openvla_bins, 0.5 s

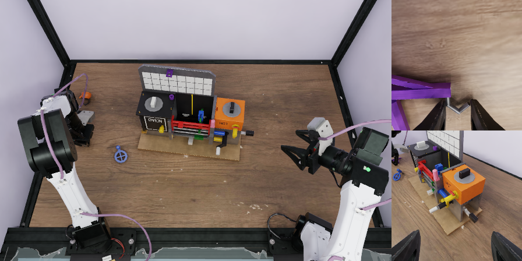R 264 29 814, -65 -38 66, 71 -61 36, 61. L -406 48 1091, 1 54 84, 99 9 -7, 21. Camera 979, 1 -51 -86

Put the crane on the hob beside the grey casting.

128 128 128 128 128 128 164 135 147 118 126 124 122 37
